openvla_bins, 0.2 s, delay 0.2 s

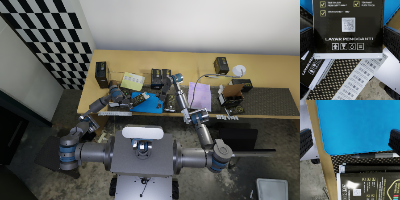R 71 29 1377, -18 45 88, 18 -86 48, 92. L -175 40 1394, 21 33 92, 56 73 -39, 84. Camera 1307, 2 -48 -88

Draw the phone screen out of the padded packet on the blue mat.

126 123 134 128 126 124 252 133 123 132 128 140 151 214
